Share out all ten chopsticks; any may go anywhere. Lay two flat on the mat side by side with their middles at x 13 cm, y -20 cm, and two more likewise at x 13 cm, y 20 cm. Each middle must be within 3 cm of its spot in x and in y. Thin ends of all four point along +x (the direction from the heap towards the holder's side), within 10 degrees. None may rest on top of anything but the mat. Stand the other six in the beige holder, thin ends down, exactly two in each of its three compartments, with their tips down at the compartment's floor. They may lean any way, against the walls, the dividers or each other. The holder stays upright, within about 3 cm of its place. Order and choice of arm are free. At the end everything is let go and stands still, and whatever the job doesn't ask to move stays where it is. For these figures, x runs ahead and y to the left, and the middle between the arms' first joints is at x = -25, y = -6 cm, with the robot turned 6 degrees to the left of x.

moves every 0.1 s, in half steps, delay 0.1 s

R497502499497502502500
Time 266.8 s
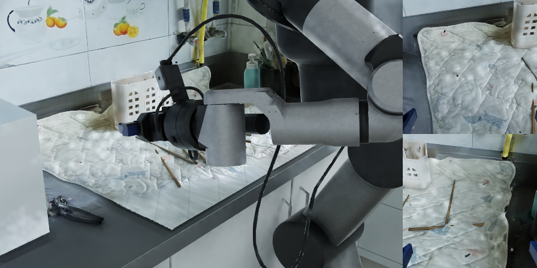C522 R575590612414528543544497590102e661549523 L467593490445527579582503557103e569559423

R494504499492504503500
R482516498478516510493
R468524496465524517493
R449536489454530525484e517494527
R439542489450534530488e524496556
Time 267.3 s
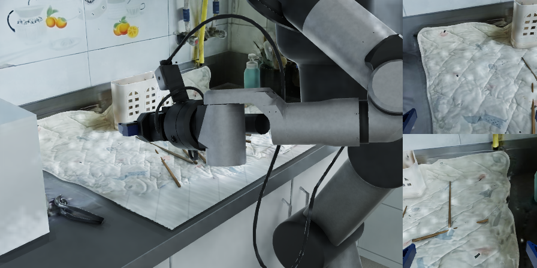C522 R571594613418529550556518581094e662548527 L467593490445527579582503557103e569559423

R429548486455528524480
R424548485463518516485
R412552486475496493478
R406558494485482474485e461496756
R396556501492476460479
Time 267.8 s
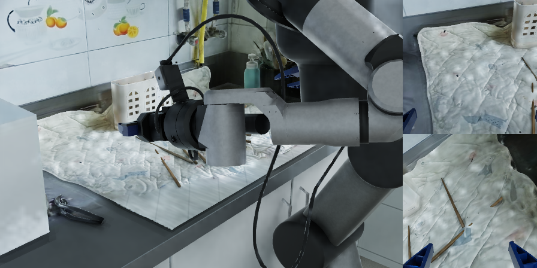C522 R554608612426541553567547558063e664549561 L467593490445527579582503557103e569559423

R391554508490482454486
R390548510485512454479
R394542515484540455486e289636544
R403532497475568461484e251648485
R414518489473586465491e228612452
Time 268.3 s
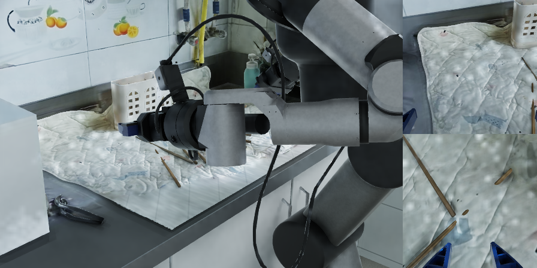C522 R535624616455572552587524542032e631562595 L467593490445527579582503557103e569559423

R433508481471590469492e243558442
R445498480470584474500e273430545
R464494491475562481500
R487480526489550481500e394394564
R487476531499528491500
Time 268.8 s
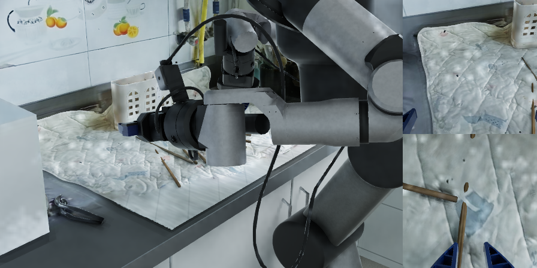C522 R524627611508590542597503475022e583565596 L467593490445527579582503557103e569559423

R495492506498510497500
hold
Re496488508
Re496488508
R499498506
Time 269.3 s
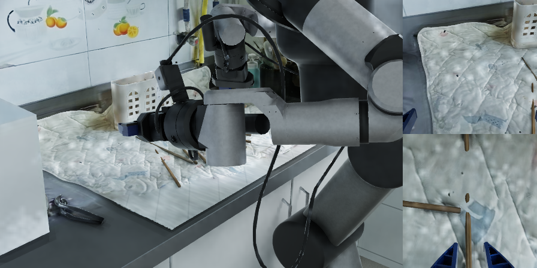C522 R523626613514591540594500467022e576558599 L467593490445527579582503557103e569559423

hold
hold
hold
hold
hold
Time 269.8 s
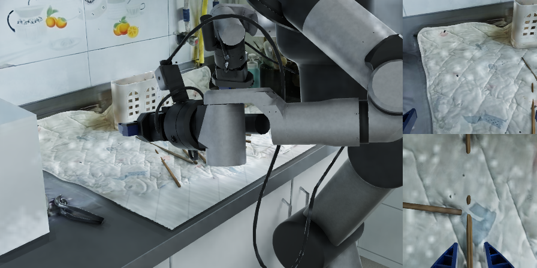C522 R523625613514590540594500467022e576558599 L467593490445527579582503557103e569559423

hold
R499506503 L500500500502498496500
R499514503 L500500500504498492500
R502534506 L504504502516492474494
R505550507e499496503 L504506502529486458494e482468464
R509544506e497490507 L506510505543478436487e475458454
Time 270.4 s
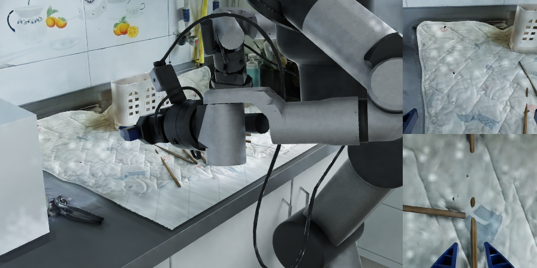C522 R522630614514591540594501467022e576558599 L467593491444527579579487560099e567557421

R505526511 L510520508553474419490
R501512504 L512522514557470414482
R500504500 L510526515555470411486
R500502500500500500478 L515536529549470410480
R500502500500500500478e494484509 L517544539544468409487
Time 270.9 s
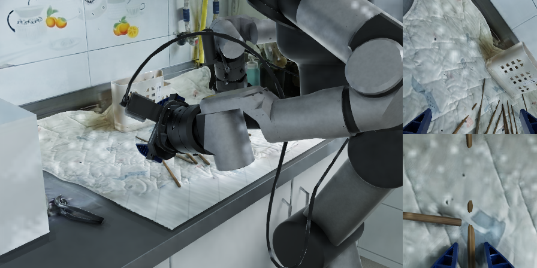C522 R523635615514590540594500466017e576557600 L468598493444530577524417550073e558549411

R499500498500500500490e494480512 L525554551539466405480
L525560558534464401486
R501484502 L529560563528462403480
R503470501 L526558562522460405487
R491446497503504505496 L523548555512460412483
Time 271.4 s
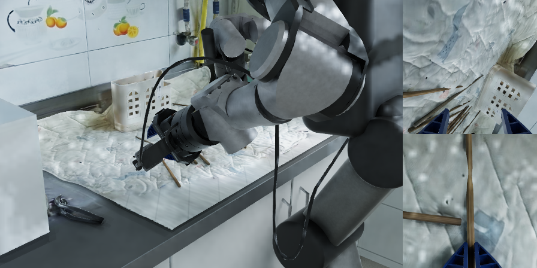C522 R523633615514590540594500467005e575554601 L473613505453553570435425513042e527542404

R478430496508506509496e482452520 L520540547502462416489
R455416492519512521496e471448515 L517530539489464425489
R441404495532516532496 L511524534479464434494
R424394482530518547496 L507514531474466448500e410538574
R417388475528516558496 L505512528470468457500
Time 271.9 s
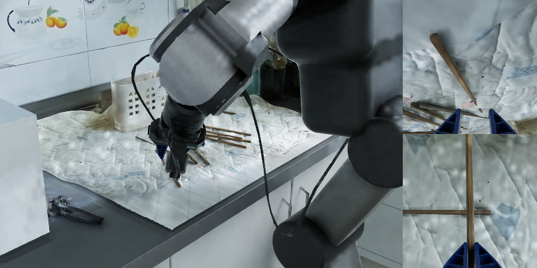C522 R514613614504584554587524457005e571547604 L478624513477584550403484482024e496544415

R412384476519514570496e484456511 L504506527478476472500
R412384476512510574496 L502502523483484483500
R415384479500506578496 L501502512490490490500
R416388473488502581496 L500500510498496497500
R420388475473498584496 L500502500
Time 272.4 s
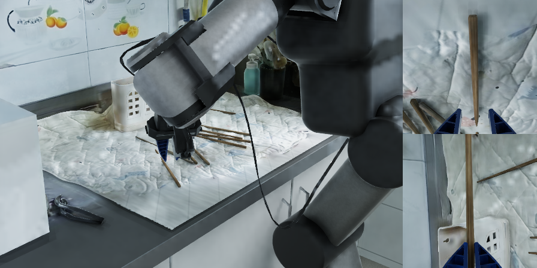C522 R491583609460566564545575452005e570542606 L478625517488594533405500468024e486553429

R420392473462492582496
R421402474447488578496
R420416473434482573496
R425446476424484562496
R428474480416486551496e532568473
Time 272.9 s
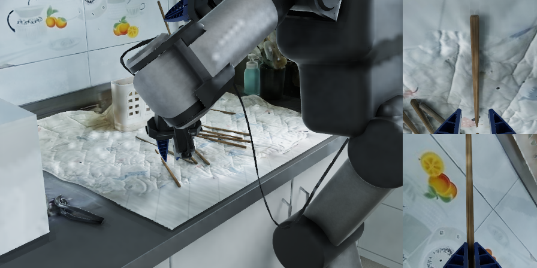C522 R468555603415541534497561421005e584547610 L479626517489594533406500467024e486553429

R439498479426490534496e504562463
R451506483436496523496
R468508478461498510496
R483506483480500502496
R492502481490498500496
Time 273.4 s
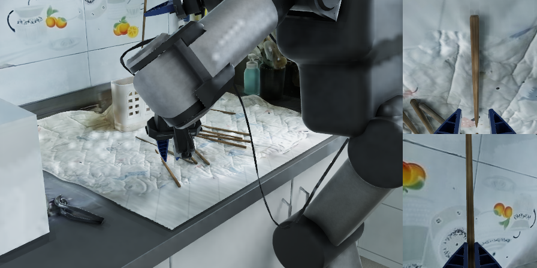C522 R457553601406530514489514402005e586559603 L479626517489594533406500467024e486553429

R495500482494496499496
R495502482497494499496
R495502482
R496502483
R496500488
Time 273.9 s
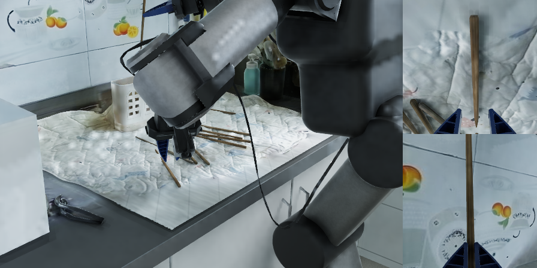C522 R456554600406530513490512401005e585559603 L479626517488594532406500467024e486553429

R498500494
R499500496
hold
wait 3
R500504500
R498508501497502499496
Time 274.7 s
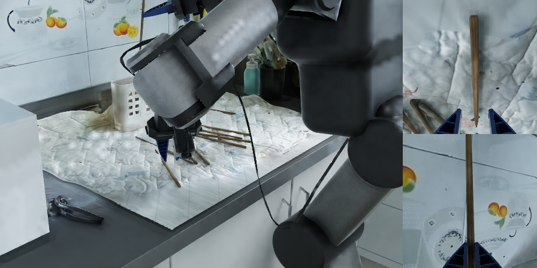C522 R456553599405530512491511401005e585558603 L479626517488594532406500467024e486553429

R493530507493502493496
R488550511490502490496
R482574520487506485495 L501506502
R479594519482508481496 L499514503
R477604523481508479496 L500534507
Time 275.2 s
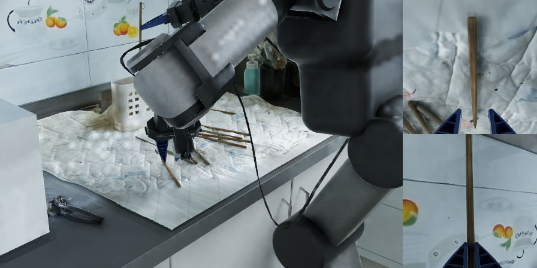C522 R453565602409539512489503401005e582559602 L478626517488594532406499467024e486554429

R477602523481508479495 L498550511
R480582521486508483495e467508474 L501542509
R483562514491506487495e471508476 L500528507
R490538507492504491496 L500512507
R496518505495502496495 L502504503
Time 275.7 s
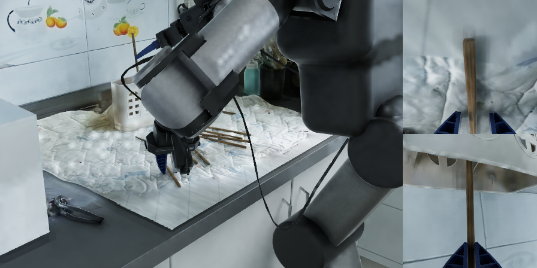C522 R448586607416553511482492402005e576560597 L477635518488594532406500467024e488558431

R498504501499500498515 L502500503502500499477
R500502500500500500516 L502500503502500499477
R511500488500500500512 L502500503500500500490
R522502475 L502498503
R539502461504498499500 L502484503
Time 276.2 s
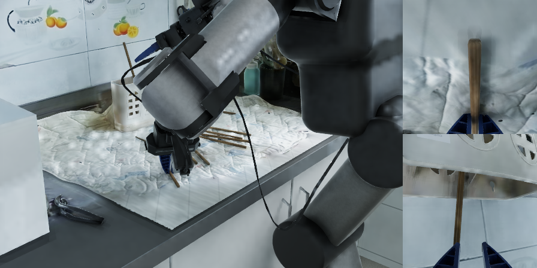C522 R449587606417554511482491402019e576560597 L478636518488594532406500466006e488558431

R550502453508496497500 L502468503
R549508473524484493500 L494448512503510505496
R542512500540476492500e538498520 L490434521504520509496
R545526527560468485500e540484533 L485426545508540521496
R550536531572460481500 L482424566512558531496e472480519
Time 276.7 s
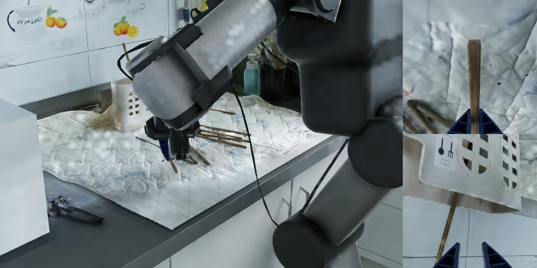C522 R460589601418556513495515401019e585562600 L477625521488593535403496478006e484554432

R553542538577454478500 L481418581512570542496e469482529
R553544538579452477500 L478410591514574549496
R553546541578452475500 L478406595512576555496
R553548538577450474500 L477408594511574558496
R555544540575448472500 L478408595510572564496
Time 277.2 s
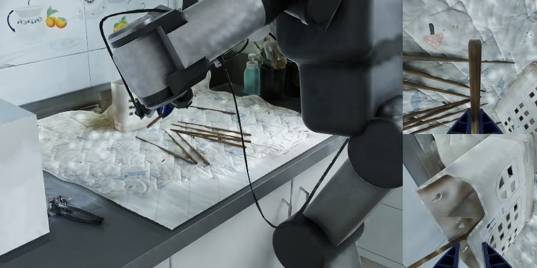C522 R473600610423561520540570441019e594552610 L472604542481582554418456537006e476547440

R553546538574448470500e522464521 L475408590508568568496
R553546541573448469500e519468516 L477406594506564569496
R552548537570448468500 L475406593506560571496e476482553
R554546543569446467500 L478406595504558575496e480484555
R555546540568446465500 L482408593505554577496
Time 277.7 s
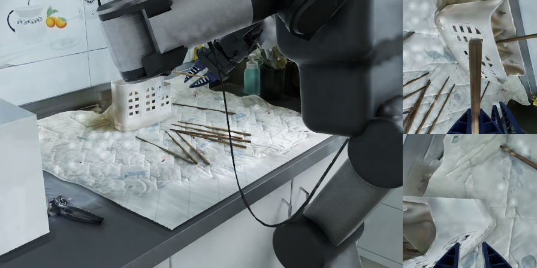C522 R486611620429565526570568520019e599542616 L466581566473564572492424564006e469541452

R554546543567444466500 L480408594503550581496
R553546538565442464500 L479412592501546582496
R550542541559448466500 L482426593500542585496
R543538534552452469500e499490503 L481440591500538588496
R532526524536466478500e501498502 L484468586494532582496
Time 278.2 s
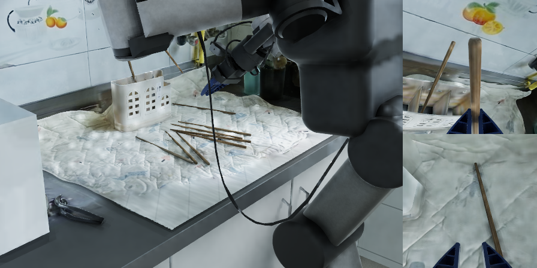C522 R499622630435570531557517581019e599534618 L461560589468540586570449550006e465535466

R520518515521482485500 L483482585491528582496
R510510508510490493500 L489494568490520563496
R502502503 L491498550490514546496e505502543
L495498528494508526496e504502524
L497498514498502508496
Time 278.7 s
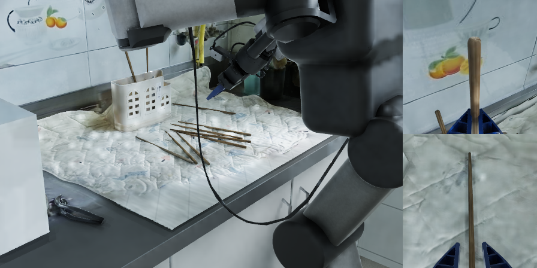C522 R503625632437571532546501589019e599533618 L457557605466528590594501535006e466535479

L499496506
L502496503
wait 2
R498508501 L501502502
R495514503 L499506503
R488534504 L496530505495500496496
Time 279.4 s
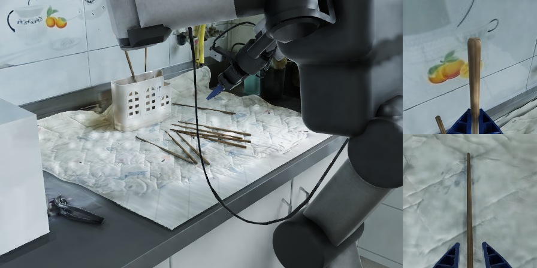C522 R503626633437571532546500589019e599534618 L457557607466527590594504534006e466535480

R483548507 L495552506492500491496
R486544505 L491580508489498488496
R491530504 L488596511485496486496
R496514501 L488610511484496484496
R499506498 L486604512485496486496
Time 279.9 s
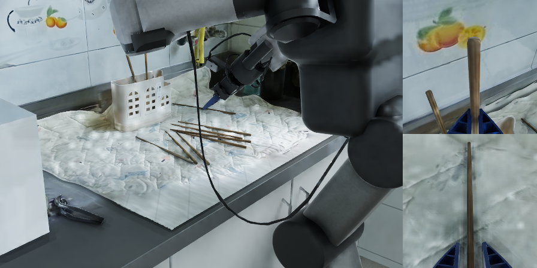C522 R500635634437571532546500589019e595539616 L455574609468538587593498536006e468538484

R499502498500502500481 L488586508488496486496
R499500498500502500481 L492568506490496490496
R499500498500502500492 L495538503494498495496
R499498498 L499522503
R499484498 L498506501499500498516e504510502
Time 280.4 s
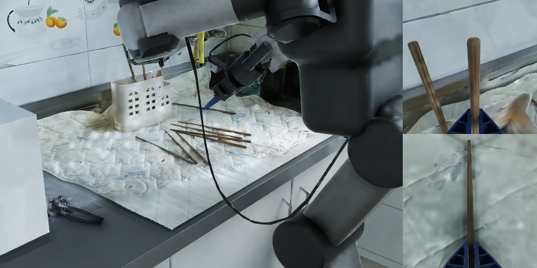C522 R500635634438571533547500588005e595540616 L452591611469548582592494538006e470543489

R499470498 L501502502500500500516
R502458499 L511502488501498497512
R507454495 L523502474
R529470475501508502496 L537502455
R550486456501514502496 L544502440497498499500
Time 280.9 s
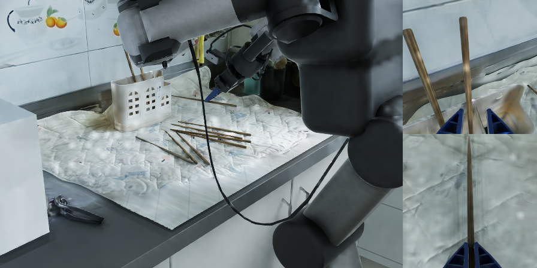C522 R501627633438570534548500588005e597536617 L456591608469548582592493538020e470545486

R585506419497522499496 L540518428491494497500
R604506404499528498496 L530528423488488496500
R612512391496528498496e549566476 L526550404479482495500
R607512392497526499496e545580466 L532568388474480491500
R584514415496522501496 L535582378472480488500
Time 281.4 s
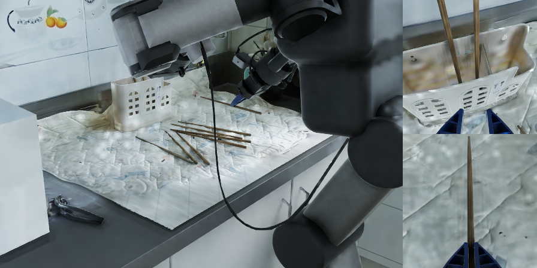C522 R523626615447569549567499575005e607544615 L464598587462558572587496549020e469547476

R561514433494514499496 L535588376473480485500e515536455
R532506468499508498496 L537588377473480485500e519540453
R515506483 L535586378474478484500
R502500496 L528572400480482485500
L524562415482486488500
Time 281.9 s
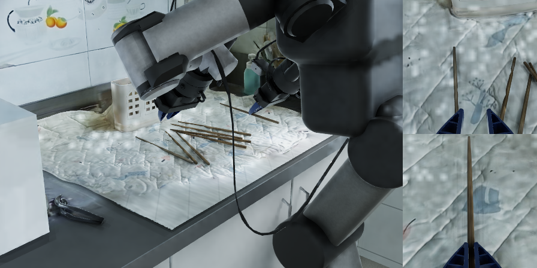C522 R534628604452570552573500568005e610553611 L473619558460577549577499564020e472554466

L514536446490492492500
L509520472495496496500
L502506489
L501502494
hold
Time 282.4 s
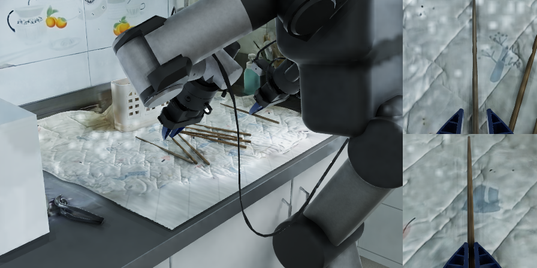C522 R534628604452570552573500568005e610553611 L475625548461582542573500568020e473556462

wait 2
R500504500 L500508500
R500510500 L498514501
R501524502 L495534506
R501534502 L491548511
R503530501 L493544507
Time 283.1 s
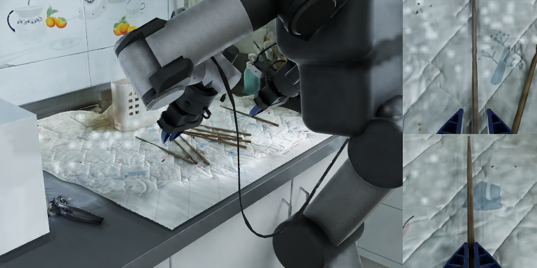C522 R534631604452570552573500568005e610554610 L474630549461582542573500568020e474557463

R501520502 L496530505
R500508500500500500514 L498514504
R500502500500500500510 L500506500
R500486500500500500507 L500502500500500500480
R501472502 L500502500500500500480
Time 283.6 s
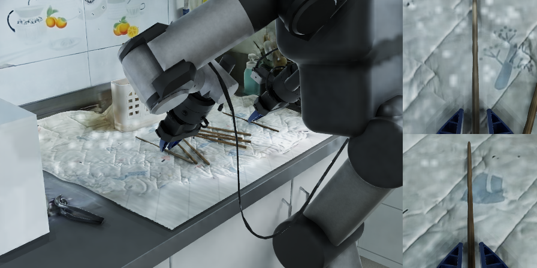C522 R534634603452571552573500568014e610555609 L473635550461582542573500568014e475560464

R489462498500498500500 L501500502500500500492
R480460492499496498500
R442472462494484495500 L500486500
R409484439490474492500e441512492 L500470500
R382486424489468491506e420518483 L493456497
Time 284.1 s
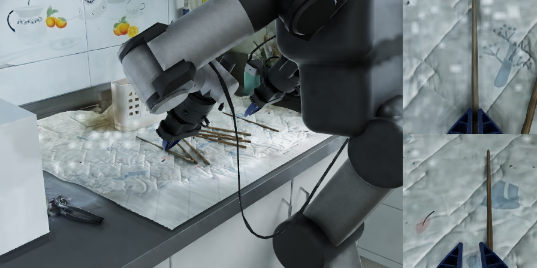C522 R528628598452575546568499574014e604553610 L473634550461582542573500568005e475559463

R376486420489468488506 L488452494
R398482437493476493506 L464470466
R427482461496484498500 L444488444
R465492485499492498500 L428504421e498458413
R484496499 L430510420e506456413
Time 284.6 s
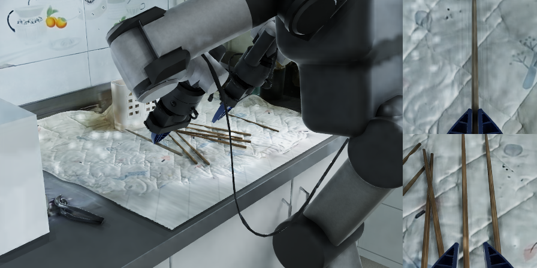C522 R506626582451582529550500586021e587555607 L465627542461582542573500568005e472551455

L449510440
L468506461497500499496
L488500486
L491500494
hold
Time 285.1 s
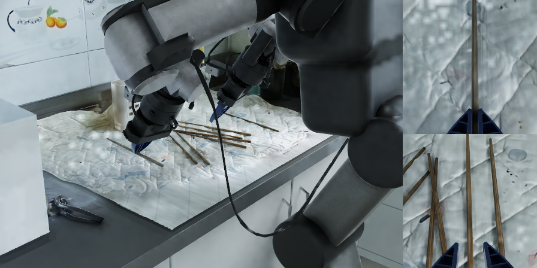C522 R505626582450582529550500587021e586554606 L456628531461582542574500568005e472544444

hold
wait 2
R497506499 L500504500
R496512501 L500508500
R491534504 L500522500
R488552508 L503534501
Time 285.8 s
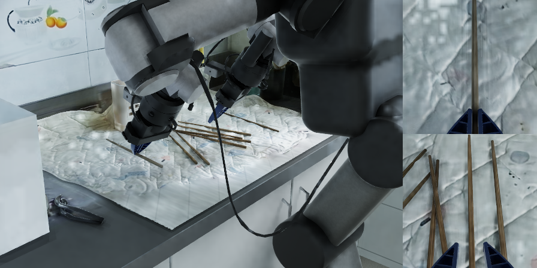C522 R504627582450581529550500587021e585555606 L456630532461582542574500568005e473545444

R495546506 L503532498
R499532506 L503520498
R499516503 L502508499500500500514
R503508501 L502504499500500500510
R502502499500500500478 L500486500500500500507
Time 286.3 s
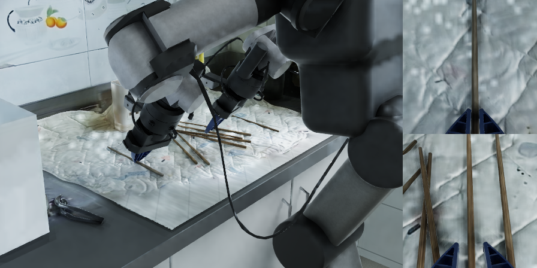C522 R502635583450582529550500587021e585558604 L456634532461582542574500568011e474548444

R502502499499500498478 L502472499
R503502498499500498490 L508460509501504502500
L516460516501506502500
R502486499 L557474543500520500500
R502472499 L590486567500532500500
